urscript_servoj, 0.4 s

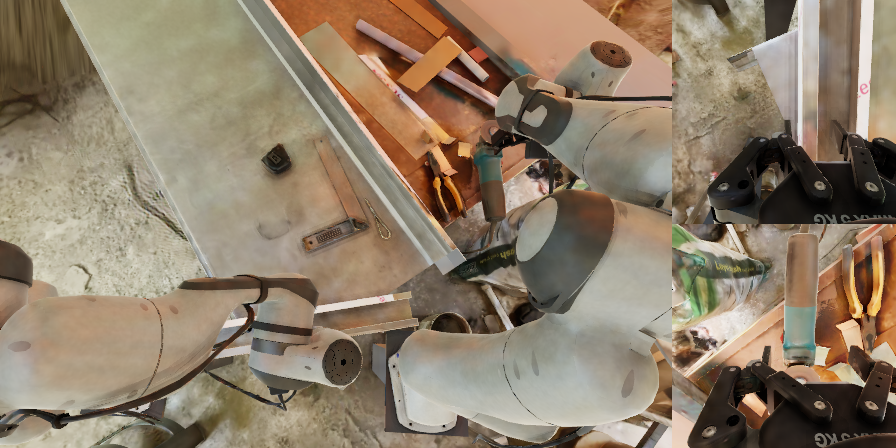R joints -20 12 -1 -124 -1 136 -20, 529 -568 138, 0 0 -100, -2 100 0, 87. L joints -71 15 -15 -136 11 133 -15, 40 -58 45, 5 28 -96, 98 19 11, 48. Camera 72 -140 955, 28 2 -96, 5 -100 0
servoj([-0.3458, 0.2171, -0.0113, -2.1571, -0.0093, 2.3712, -0.3547]) # right
rq_move(1) # right
servoj([-1.2389, 0.2557, -0.2615, -2.3742, 0.1864, 2.3259, -0.2656]) # left
rq_move(115) # left

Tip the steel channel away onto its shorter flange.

rq_move(0) # right
servoj([-1.2404, 0.2842, -0.2538, -2.3861, 0.2064, 2.3669, -0.2811]) # left
